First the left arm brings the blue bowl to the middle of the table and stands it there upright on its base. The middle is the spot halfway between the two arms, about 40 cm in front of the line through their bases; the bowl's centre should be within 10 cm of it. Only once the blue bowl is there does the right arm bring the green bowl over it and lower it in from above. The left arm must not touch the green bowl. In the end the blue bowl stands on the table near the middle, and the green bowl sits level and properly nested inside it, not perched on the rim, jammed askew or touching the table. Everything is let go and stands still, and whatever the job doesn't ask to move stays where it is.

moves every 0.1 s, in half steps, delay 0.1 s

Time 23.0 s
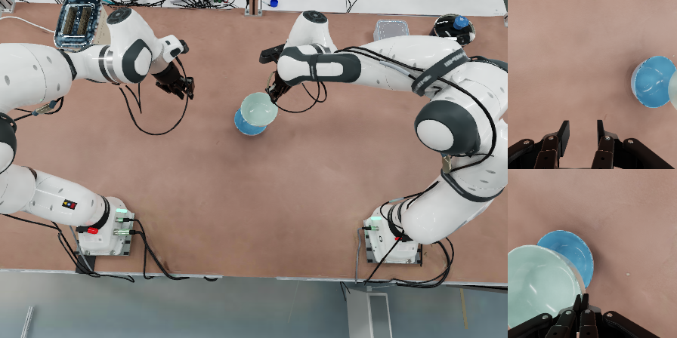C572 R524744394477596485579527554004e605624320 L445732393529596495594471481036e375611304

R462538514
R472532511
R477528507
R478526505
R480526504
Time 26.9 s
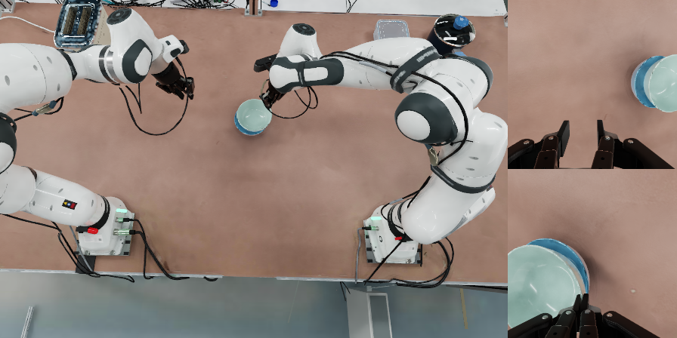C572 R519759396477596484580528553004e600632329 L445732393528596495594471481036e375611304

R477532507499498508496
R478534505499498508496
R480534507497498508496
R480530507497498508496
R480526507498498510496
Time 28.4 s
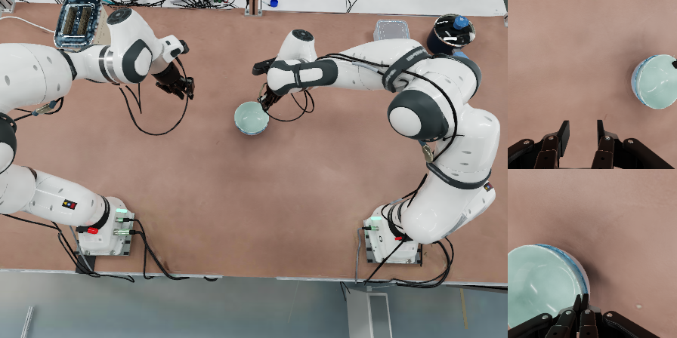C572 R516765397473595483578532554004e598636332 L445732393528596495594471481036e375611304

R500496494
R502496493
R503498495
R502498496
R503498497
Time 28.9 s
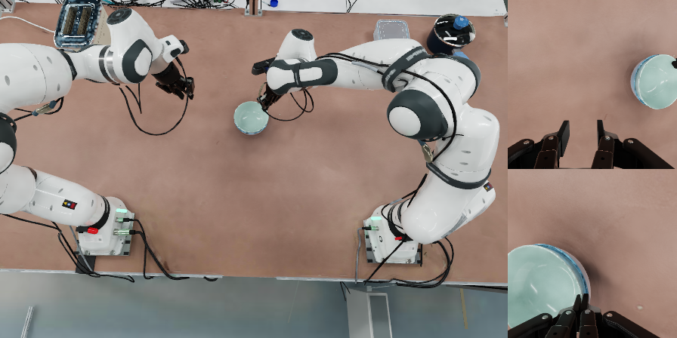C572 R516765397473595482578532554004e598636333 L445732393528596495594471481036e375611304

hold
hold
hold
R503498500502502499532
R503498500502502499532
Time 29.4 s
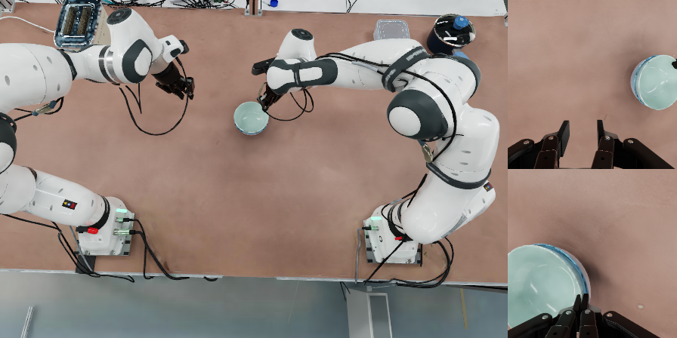C572 R516765397473595482578532554004e598636333 L445732393528596495594471481036e375611304

R503498500502502499532
R503498500502502499519
R502498499502502499507
hold
hold
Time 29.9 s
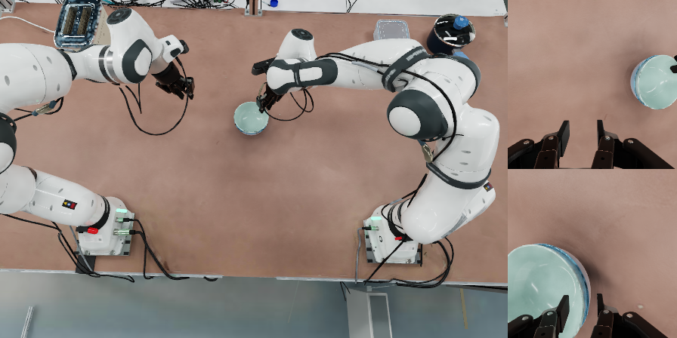C572 R516765397473595482578532554036e598636333 L445732393528596495594471481036e375611304

hold
hold
hold
hold
hold
R508486503
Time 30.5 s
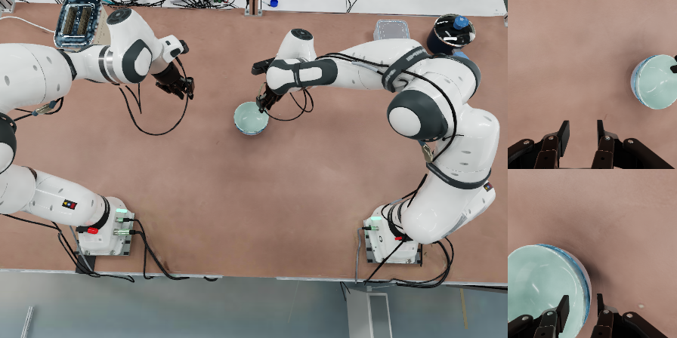C572 R516764397474595482579532553036e598636332 L445732393528596495594471481036e375611304

R512472505
R521446509
R528426508
R536410506
R541400505
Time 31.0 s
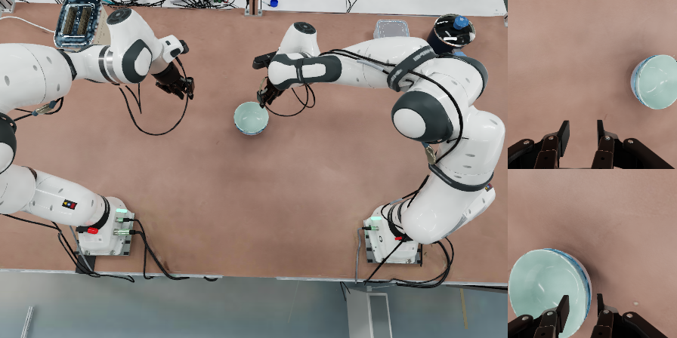C572 R517757400473595484579531553036e599633330 L445732393528596495594471481036e375611304

R541412505
R537426503
R528454499
R521474497
R517492496
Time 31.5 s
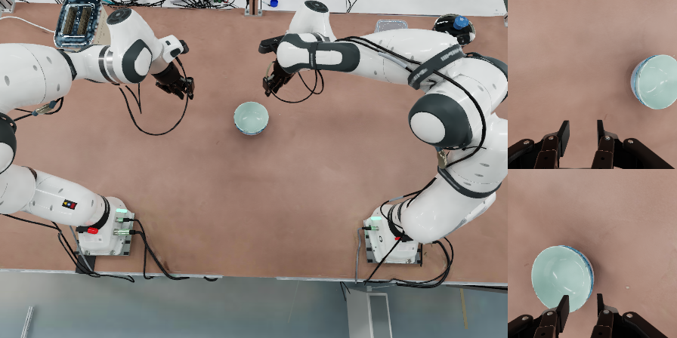C572 R521742402472595485579532553036e604627325 L445732393528596495594471481036e375611304

R515502495
R515504495
R513504497
R513504497
R512504498
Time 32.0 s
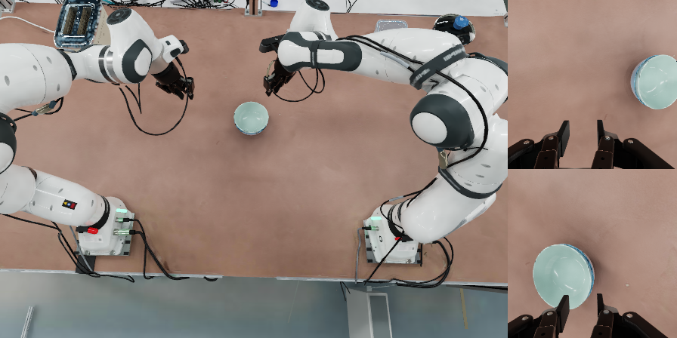C572 R522740401472595484579532553036e605626324 L445732393528596495594471481036e375611304

R508504501
hold
hold
hold
hold
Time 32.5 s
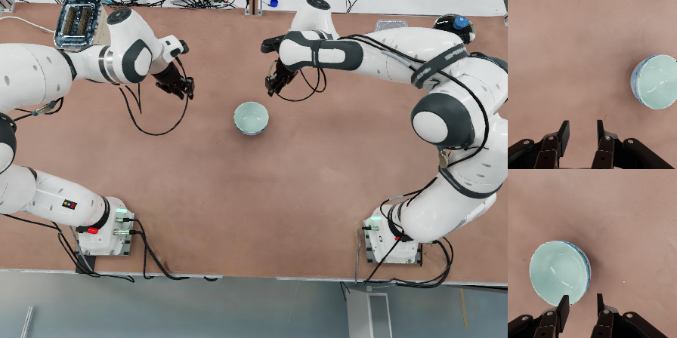C572 R523741401474595483579531553036e605626324 L445732393528596495594471481036e375611304

hold
hold
hold
hold
hold
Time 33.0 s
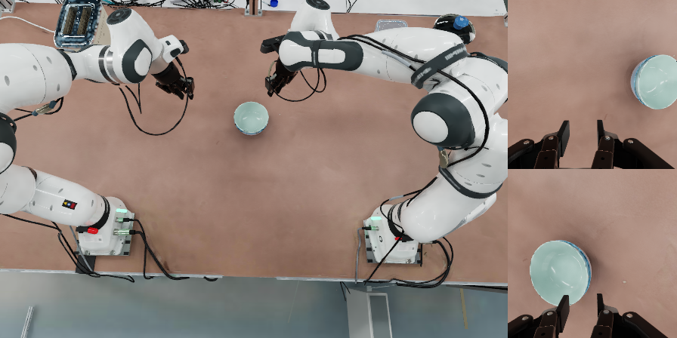C572 R523741401474595483579531553036e605626324 L445732393528596495594471481036e375611304

hold
hold
hold
hold
hold
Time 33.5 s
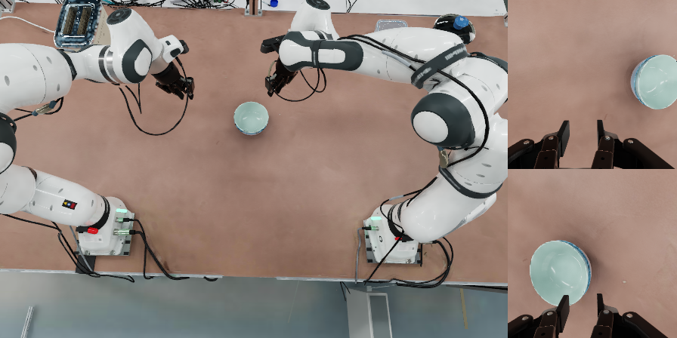C572 R523741401474595483579531553036e605626324 L445732393528596495594471481036e375611304

hold
hold
hold
hold
hold
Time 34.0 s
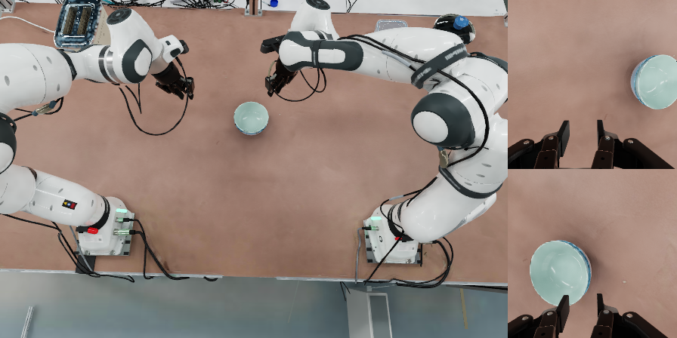C572 R523741401474595483579531553036e605626324 L445732393528596495594471481036e375611304

done
